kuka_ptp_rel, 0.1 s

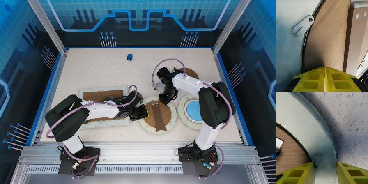R joints 24 106 71 -53 2 -20, 301 -165 33, 2 -1 -100, 72 -69 3, 28. L joints -48 100 48 -3 20 -63, 202 -39 31, 7 -64 -77, 6 -76 64, 0. Camera -108 4 844, 50 0 -87, 0 -100 0

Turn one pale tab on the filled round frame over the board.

R: PTP_REL {A1 0.25, A2 -0.11, A3 -0.14, A4 -0.16, A5 -0.27, A6 -5.85}
R: GRIP(7.6)
L: PTP_REL {A1 0.09, A2 0.08, A3 -0.02, A4 0.28, A5 0.03, A6 0.11}
